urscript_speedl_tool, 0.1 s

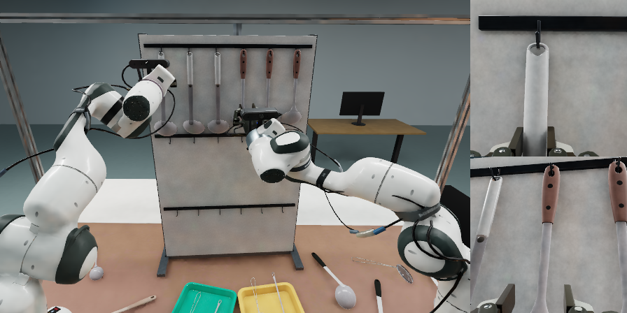R 45 209 992, -18 -39 90, 98 -1 19, 48. L -280 109 1040, -5 -12 99, 100 1 5, 25. Camera 1057, 0 38 92, 100 0 0

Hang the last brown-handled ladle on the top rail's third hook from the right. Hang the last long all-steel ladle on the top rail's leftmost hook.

speedl(in_tool([-0.001, 0.000, -0.021, -0.01, 0.00, 0.02]), a=5) # right
rq_move(116) # right
speedl(in_tool([0.000, 0.000, 0.000, 0.00, 0.00, 0.00]), a=5) # left
rq_move(255) # left
